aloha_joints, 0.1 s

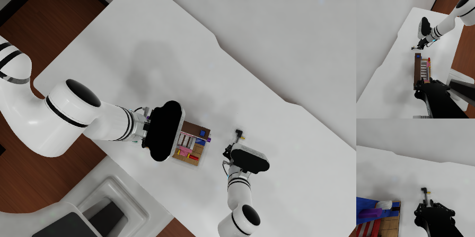R joints 52 97 7 54 28 -16 -103, 458 -159 37, 49 20 -85, 36 -93 -1, 20. L joints -88 -70 -18 -105 -83 51 152, 320 46 246, 19 -19 -96, -89 -45 -9, 27. Camera 319 -14 843, 9 9 -99, 68 -73 0
[-1.535, -1.229, -0.316, -1.840, -1.446, 0.886, 2.654, 0.44, 0.902, 1.689, 0.126, 0.939, 0.484, -0.271, -1.804, 0.32]

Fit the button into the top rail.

[-1.578, -1.230, -0.353, -1.670, -1.727, 0.968, 2.808, 0.45, 0.903, 1.690, 0.126, 0.941, 0.483, -0.273, -1.804, 0.32]
